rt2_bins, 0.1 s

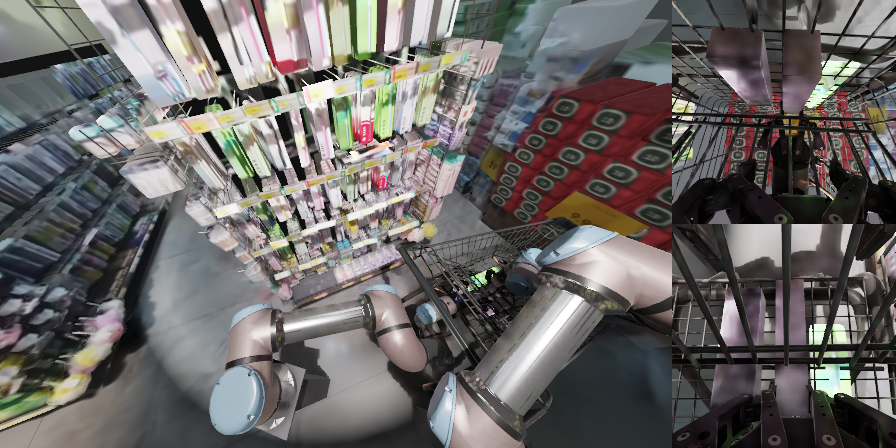R 598 -526 532, -4 7 -100, 84 53 0, 34. L 537 -441 621, 53 -84 -8, 84 54 0, 88. Camera 106 19 1564, 59 25 -77, 24 -96 -13

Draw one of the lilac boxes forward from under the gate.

0 130 126 130 128 128 128 255 128 128 128 128 128 128 0
